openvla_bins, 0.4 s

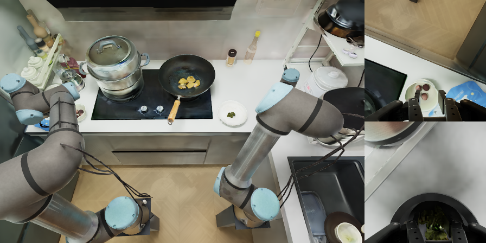R 593 -77 1234, 22 47 85, -71 67 -19, 44. L -627 -49 1036, -1 30 95, -92 36 -12, 34. Camera 1067, 0 -50 -87

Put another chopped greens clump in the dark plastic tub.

112 103 87 125 122 116 148 128 128 128 128 128 128 99
